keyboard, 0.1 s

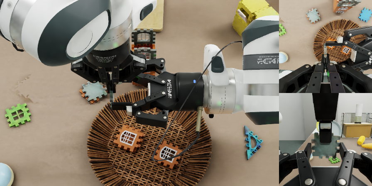R -45 679 399, -100 -1 -1, -1 0 100, 58. L -53 654 399, 0 100 1, 100 0 1, 6. Camera 867, 0 86 51, 100 0 0

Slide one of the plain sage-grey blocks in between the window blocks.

R> z14 L> x6
